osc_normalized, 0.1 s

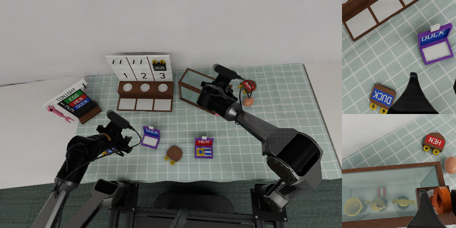R 385 -140 195, 54 -34 -77, -55 -84 -1, 33. L 196 248 193, 41 -13 -90, -55 -82 -14, 43. Camera 0 0 850, 39 10 -91, 2 -100 -9

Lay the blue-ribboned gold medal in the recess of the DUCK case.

[0.000, 0.000, 0.000, 0.000, 0.000, 0.000, 0.33, 0.001, 0.002, 0.000, 0.001, -0.006, 0.002, 0.15]
